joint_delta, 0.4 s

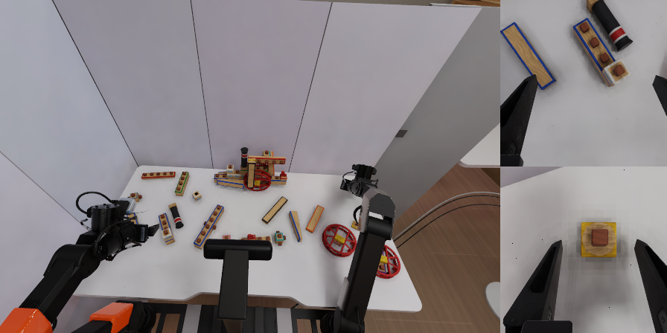R joints -19 134 -99 8 0 2, 552 -513 29, 67 -23 -71, -34 -94 -1, 59. L joints -1 60 -51 34 0 1, 225 327 175, 69 -1 -72, -3 -100 -1, 97. Camera -100 -13 808, 70 -1 -72, 3 -100 4

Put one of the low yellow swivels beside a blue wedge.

R500529473499497505501
